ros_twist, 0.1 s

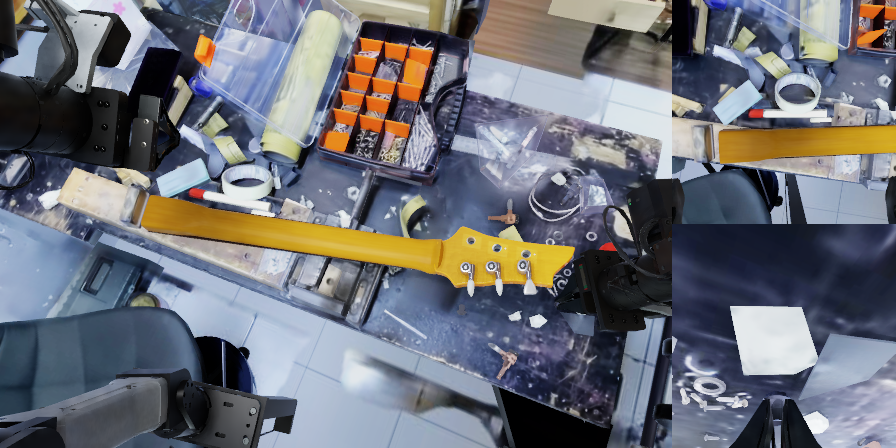R 252 -189 20, -9 36 -93, -97 -24 0, 7. L 278 350 314, 45 -2 -89, -2 -100 1, 98. Camera 70 40 721, 32 16 -93, 20 -97 -10

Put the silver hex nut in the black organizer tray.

right_twist: {linear: {x: 0.021, y: -0.045, z: 0.101}, angular: {x: 0.02, y: -0.02, z: 0.01}}
right_gripper: {position: 0.000}
left_twist: {linear: {x: 0.000, y: 0.000, z: 0.000}, angular: {x: 0.00, y: 0.00, z: 0.00}}
left_gripper: {position: 0.098}
